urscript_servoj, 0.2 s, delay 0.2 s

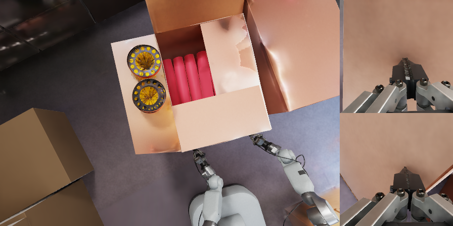R joints -42 63 0 31 6 32 -28, 566 -261 417, 71 50 -50, 68 -67 30, 0. L joints 48 -87 16 -42 -56 -40 -27, 568 139 427, 90 24 -38, 39 -83 40, 0. Camera 723 268 1794, 8 -2 -100, -24 -97 0
servoj([-0.7299, 1.0981, 0.0002, 0.5402, 0.0987, 0.5569, -0.4837]) # right
rq_move(255) # right
servoj([0.8395, -1.5263, 0.2797, -0.7259, -0.9826, -0.7046, -0.4658]) # left
rq_move(255) # left

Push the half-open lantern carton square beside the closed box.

servoj([-0.7182, 1.1172, -0.0018, 0.4836, 0.1002, 0.5996, -0.4914]) # right
servoj([0.8473, -1.5286, 0.2731, -0.6932, -0.9966, -0.7249, -0.4226]) # left
